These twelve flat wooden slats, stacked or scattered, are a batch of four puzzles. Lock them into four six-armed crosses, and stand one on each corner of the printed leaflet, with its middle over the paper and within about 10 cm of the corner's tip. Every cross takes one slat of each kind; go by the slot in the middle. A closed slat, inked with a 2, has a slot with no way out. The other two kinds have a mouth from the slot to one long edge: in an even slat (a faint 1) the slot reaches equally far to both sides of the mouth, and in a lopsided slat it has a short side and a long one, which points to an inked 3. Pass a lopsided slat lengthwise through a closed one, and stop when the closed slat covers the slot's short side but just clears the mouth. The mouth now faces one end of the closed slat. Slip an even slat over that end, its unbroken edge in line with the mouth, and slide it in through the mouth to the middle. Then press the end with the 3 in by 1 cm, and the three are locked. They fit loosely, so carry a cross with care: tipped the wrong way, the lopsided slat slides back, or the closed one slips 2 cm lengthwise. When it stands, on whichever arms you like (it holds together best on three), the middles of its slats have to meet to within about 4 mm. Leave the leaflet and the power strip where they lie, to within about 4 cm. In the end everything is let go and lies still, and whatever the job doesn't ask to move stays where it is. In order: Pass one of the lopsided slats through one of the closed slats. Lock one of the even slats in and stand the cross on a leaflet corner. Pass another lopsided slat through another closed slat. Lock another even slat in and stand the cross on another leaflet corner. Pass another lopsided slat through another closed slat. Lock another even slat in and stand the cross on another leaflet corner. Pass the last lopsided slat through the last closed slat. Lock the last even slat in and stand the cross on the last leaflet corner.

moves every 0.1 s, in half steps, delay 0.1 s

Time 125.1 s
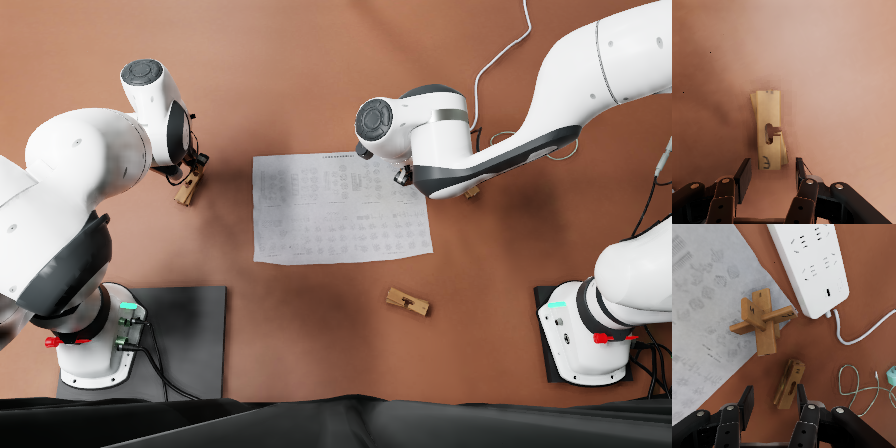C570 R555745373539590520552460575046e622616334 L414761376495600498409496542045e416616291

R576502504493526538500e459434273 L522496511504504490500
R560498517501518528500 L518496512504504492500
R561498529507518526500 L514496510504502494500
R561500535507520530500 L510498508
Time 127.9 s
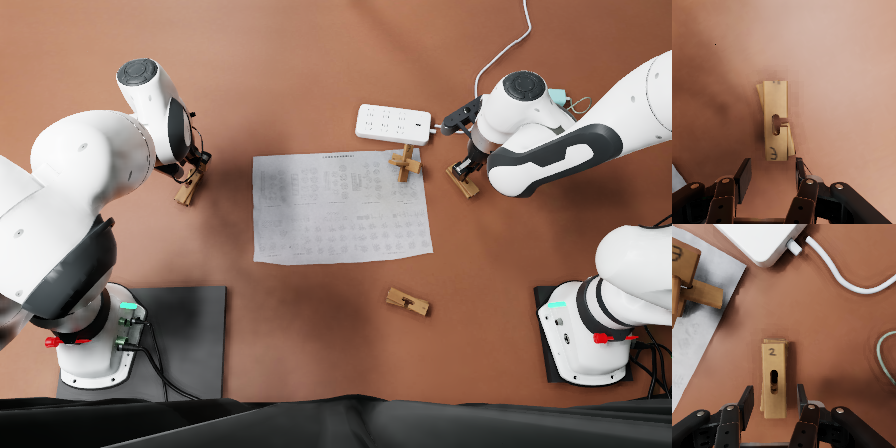C570 R581762375500600500582500557046e629608318 L416761378500600500410500543045e417616290

hold
hold
hold
hold
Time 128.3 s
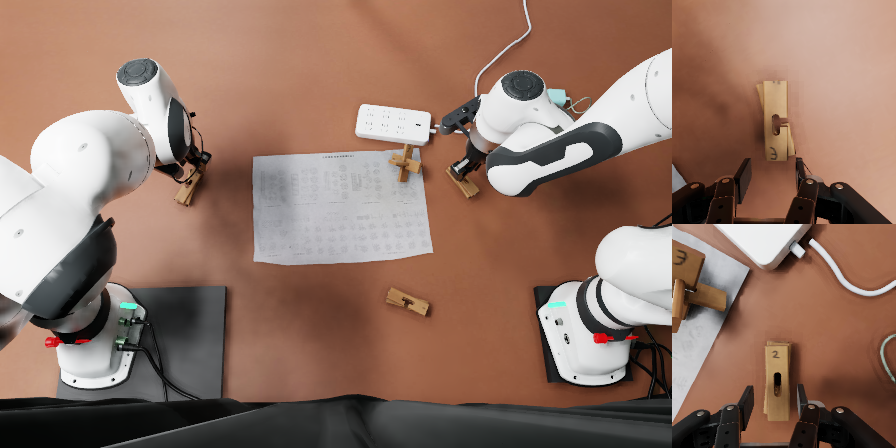C570 R580762375499600500582501557046e629608319 L416761378500600500410500543045e417616290

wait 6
R504512498 L500514500
R504522498 L500524498
R502528494 L500528500500498500500
R496530492 L498528504
R492530492 L496526510
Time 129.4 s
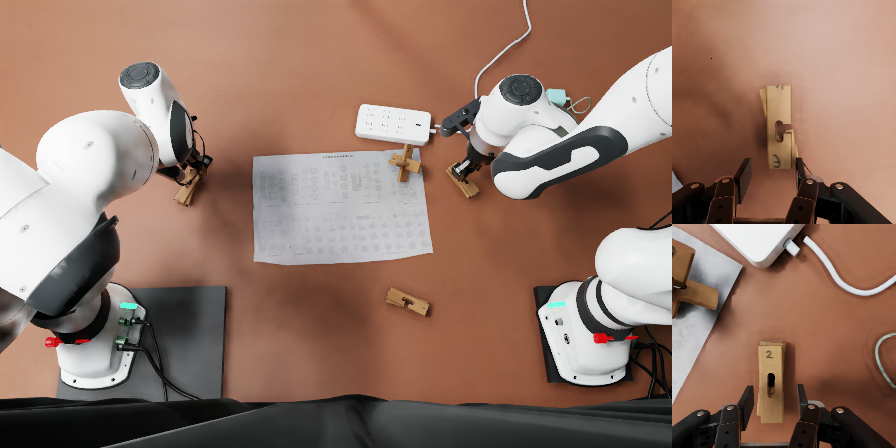C570 R582764376501600502582498558046e630608321 L417763376500600498410501543045e418617291

R492528494 L496524514
R490528496 L496524514
R490524498 L494522516
R488524500 L494522516506498502500
